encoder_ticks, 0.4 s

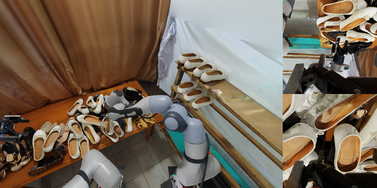R joints 17 40 45 -93 -13 147 -15, 417 389 201, -3 50 -87, -95 25 17, 88. L joints -37 -63 72 -85 14 63 89, 174 693 465, 36 -61 -71, 86 51 0, 88. Camera -129 70 1092, 68 -2 -73, 0 -100 3
2246,2507,2559,987,1905,3725,1882,88,1630,1328,2866,1086,2211,2770,3062,88

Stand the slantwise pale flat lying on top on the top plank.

2245,2533,2577,1018,1919,3702,1859,88,1630,1328,2866,1086,2211,2770,3062,88
